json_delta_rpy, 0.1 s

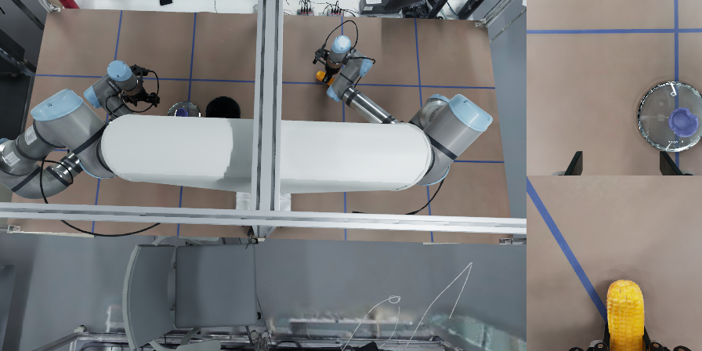R 611 -319 21, 0 0 -100, 86 -51 0, 34. L 385 544 169, 0 0 -100, -1 -100 0, 87. Camera -248 11 1616, 21 -1 -98, 2 -100 1

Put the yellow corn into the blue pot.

{"right": {"position": {"x": -1.2, "y": 2.4, "z": 9.2}, "grip": 0.00}}
